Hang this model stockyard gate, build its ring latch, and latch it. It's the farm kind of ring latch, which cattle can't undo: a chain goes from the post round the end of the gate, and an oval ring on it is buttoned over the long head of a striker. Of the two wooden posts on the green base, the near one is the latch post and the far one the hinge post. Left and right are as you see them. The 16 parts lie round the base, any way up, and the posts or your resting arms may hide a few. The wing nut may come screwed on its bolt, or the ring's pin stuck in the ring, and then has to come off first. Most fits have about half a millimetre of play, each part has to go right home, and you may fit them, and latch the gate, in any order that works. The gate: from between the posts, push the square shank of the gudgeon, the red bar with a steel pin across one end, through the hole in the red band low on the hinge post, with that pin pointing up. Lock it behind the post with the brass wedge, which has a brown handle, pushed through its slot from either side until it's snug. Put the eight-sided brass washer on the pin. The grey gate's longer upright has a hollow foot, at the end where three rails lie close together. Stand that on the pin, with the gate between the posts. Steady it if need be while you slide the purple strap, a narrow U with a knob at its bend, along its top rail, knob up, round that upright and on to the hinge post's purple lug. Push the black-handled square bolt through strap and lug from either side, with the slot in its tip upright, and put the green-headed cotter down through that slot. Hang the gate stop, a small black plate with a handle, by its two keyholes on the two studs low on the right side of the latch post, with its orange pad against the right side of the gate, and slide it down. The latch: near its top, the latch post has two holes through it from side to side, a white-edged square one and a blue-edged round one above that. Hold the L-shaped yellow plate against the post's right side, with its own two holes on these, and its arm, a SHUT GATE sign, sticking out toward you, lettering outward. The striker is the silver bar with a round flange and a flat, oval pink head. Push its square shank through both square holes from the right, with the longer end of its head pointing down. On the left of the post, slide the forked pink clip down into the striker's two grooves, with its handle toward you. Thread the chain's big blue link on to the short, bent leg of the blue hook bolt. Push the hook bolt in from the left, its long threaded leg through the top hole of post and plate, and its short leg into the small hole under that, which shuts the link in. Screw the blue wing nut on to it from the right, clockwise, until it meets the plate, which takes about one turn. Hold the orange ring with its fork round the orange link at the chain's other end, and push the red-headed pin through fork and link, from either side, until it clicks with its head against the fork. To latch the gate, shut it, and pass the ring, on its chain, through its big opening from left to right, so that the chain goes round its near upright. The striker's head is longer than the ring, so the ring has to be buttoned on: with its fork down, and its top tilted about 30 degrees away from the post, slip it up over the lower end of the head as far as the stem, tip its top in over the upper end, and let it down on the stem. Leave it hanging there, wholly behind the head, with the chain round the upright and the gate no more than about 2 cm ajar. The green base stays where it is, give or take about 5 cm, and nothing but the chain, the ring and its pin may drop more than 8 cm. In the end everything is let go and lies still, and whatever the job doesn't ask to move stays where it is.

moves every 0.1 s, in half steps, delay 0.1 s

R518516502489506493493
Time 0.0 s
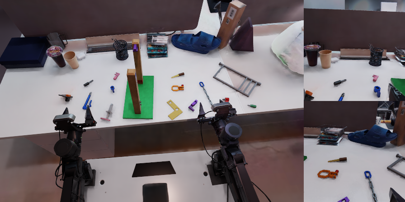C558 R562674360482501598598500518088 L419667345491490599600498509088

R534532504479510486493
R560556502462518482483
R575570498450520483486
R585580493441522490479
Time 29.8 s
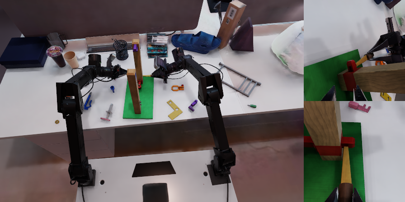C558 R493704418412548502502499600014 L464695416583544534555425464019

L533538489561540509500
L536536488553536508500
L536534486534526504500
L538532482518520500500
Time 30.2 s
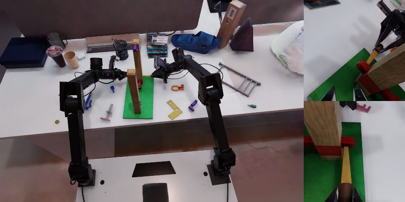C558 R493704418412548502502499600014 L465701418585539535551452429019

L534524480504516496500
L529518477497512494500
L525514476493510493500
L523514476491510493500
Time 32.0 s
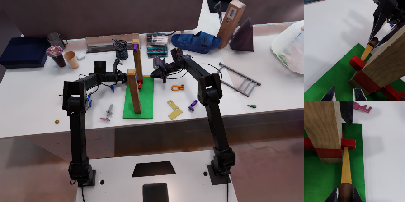C558 R491704418413549502501498600014 L469705416588536531546455423019

R494494495
R496496500
R496494500
R498494500
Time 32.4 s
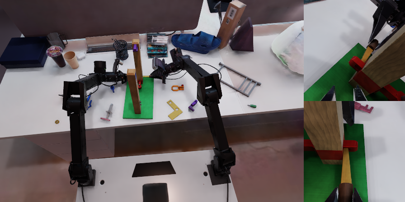C558 R491705417413549501501499600014 L469705416588536531546455423019

R498494500
R500494500
R500496500
R500496500
R500496500
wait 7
R492498499
R482498500
R476498499
R472498497
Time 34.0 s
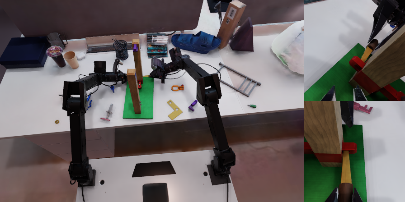C558 R489704418414550503502498600014 L469705416588536531546456423019

R470498497499496506490
R470498499501496506490
R472496497501496506490
R476494495499496506490
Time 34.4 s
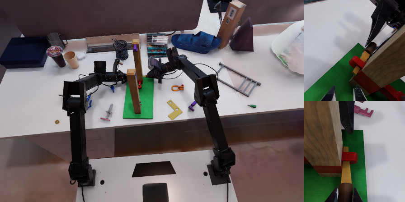C558 R485704417414551502502498600014 L469705416588536531546456423019

R482494496499496506490
R486494497499496506490
R486496497501496508490
R486494497501496508490
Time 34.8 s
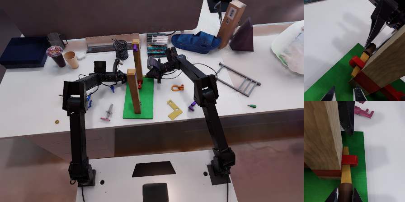C558 R485704417414551502502499600014 L469705416588536531546456423019

R486494497501496506490
R486494497501496506490
R488494497501496506490
R488494497501496506490
R488494497502496504490
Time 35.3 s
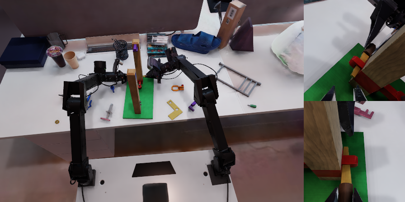C558 R485704417413550502502499600014 L469705416588536531546456423019

R488494497
R490494497
R490494497
R490494497
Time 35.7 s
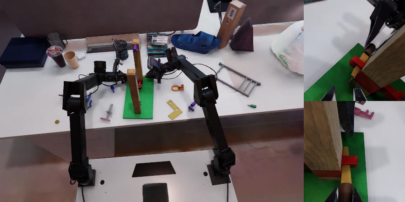C558 R484704417413550501501500600014 L469705416588536531546456423019

R490494497
R490494497
R490494497
R490494497
R494496497 L474494495490492499500
R498498500502500500490 L449490492480484498500
R498498500502500500514 L407480482466470494500
R498498500502500502511 L380474475456460493500
R500498500500500500508 L371478464450454493504
